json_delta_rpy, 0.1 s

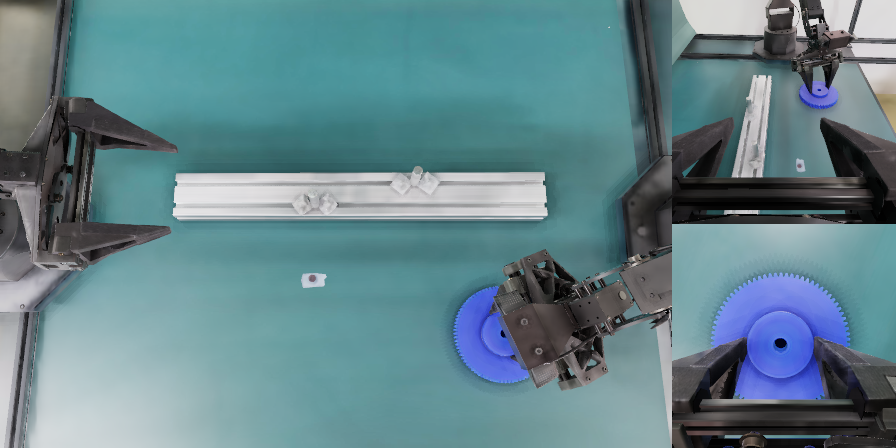R -127 -196 32, -18 43 -88, 92 39 0, 55. L -5 174 274, 0 -97 -23, -100 0 2, 73. Camera -157 -10 783, 22 4 -97, 0 -100 -4

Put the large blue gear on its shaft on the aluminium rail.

{"right": {"position": {"x": -0.4, "y": 0.3, "z": 2.0}, "rotation": {"roll": 0.1, "pitch": 0.1, "yaw": -0.3}, "grip": 0.19}}
